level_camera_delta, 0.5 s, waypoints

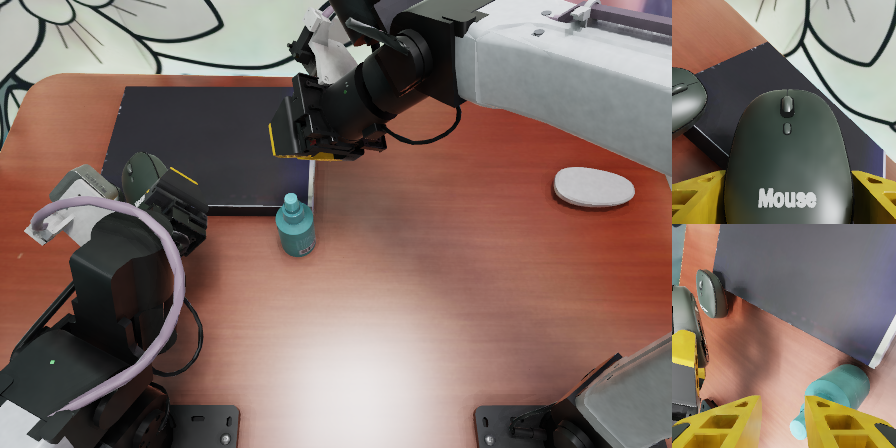R -50 421 312, -64 76 9, 75 59 30, 21. L -211 460 269, -24 34 91, 73 -55 40, 57. Camera 581, -1 89 46, 100 1 0

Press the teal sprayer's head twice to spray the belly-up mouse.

R499495483517469463479 L496498498467544623494
